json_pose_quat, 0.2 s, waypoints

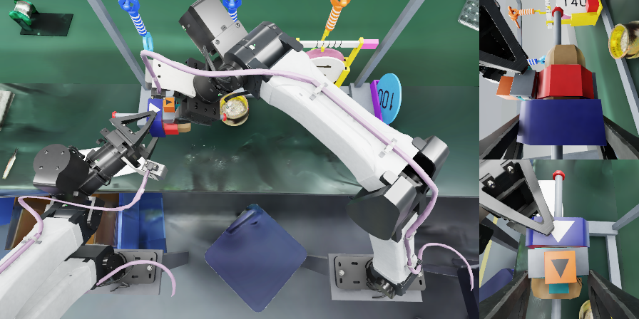R 312 134 236, -2 69 -73, 100 7 4, 50. L 292 194 202, 74 -67 -7, 0 11 -99, 60. Camera 55 3 715, 30 2 -95, 2 -100 -2
{"right": {"position": [0.312, 0.134, 0.236], "rotation": [0.257, -0.628, -0.685, -0.265], "gripper": 0.050}, "left": {"position": [0.292, 0.194, 0.202], "rotation": [0.303, -0.269, 0.681, -0.610], "gripper": 0.060}}

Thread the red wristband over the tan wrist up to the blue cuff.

{"right": {"position": [0.321, 0.110, 0.243], "rotation": [0.251, -0.647, -0.671, -0.261], "gripper": 0.020}, "left": {"position": [0.338, 0.207, 0.210], "rotation": [0.330, -0.315, 0.653, -0.605], "gripper": 0.020}}
